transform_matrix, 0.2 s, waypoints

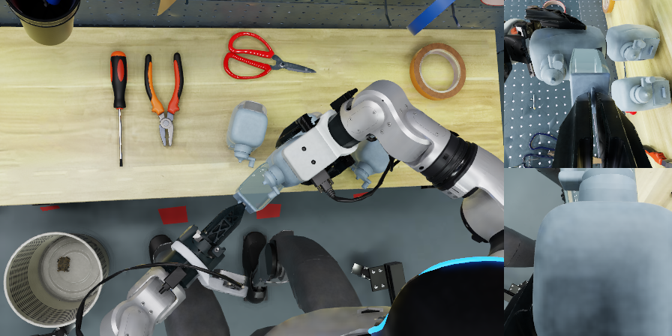R 230 7 153, -31 40 -86, 81 59 -2, 60. L 161 88 152, 70 -70 -13, -10 8 -99, 3. Camera 148 202 876, 10 -18 -98, 0 -98 18
right matrix: -0.501 0.808 -0.308 0.230 0.703 0.588 0.399 0.007 0.504 -0.017 -0.864 0.153; gripper: 0.060
left matrix: -0.707 -0.099 0.700 0.161 -0.707 0.082 -0.702 0.088 0.012 -0.992 -0.128 0.152; gripper: 0.003

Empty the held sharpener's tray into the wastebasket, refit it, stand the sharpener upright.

right matrix: -0.501 0.809 -0.308 0.230 0.703 0.587 0.401 0.007 0.505 -0.016 -0.863 0.153; gripper: 0.020
left matrix: -0.730 -0.071 0.680 0.160 -0.684 0.065 -0.727 0.084 0.008 -0.995 -0.096 0.152; gripper: 0.000
